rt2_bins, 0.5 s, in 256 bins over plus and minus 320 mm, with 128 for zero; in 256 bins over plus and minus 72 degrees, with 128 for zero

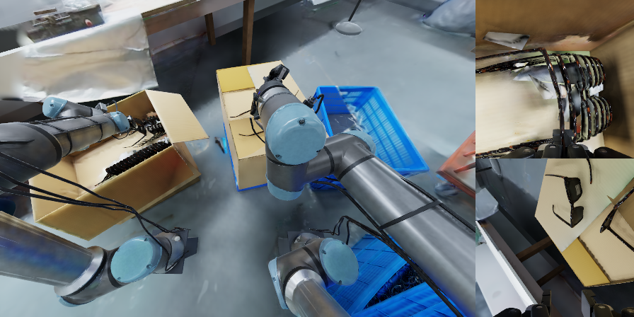R 466 -74 809, 91 3 -42, -38 49 -79, 34. L 576 551 459, 37 -35 -86, 34 -81 48, 5. Camera 69 -3 1108, 45 1 -89, 1 -100 0

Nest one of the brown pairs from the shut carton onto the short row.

0 128 128 128 128 128 128 156 130 125 122 127 128 128 255
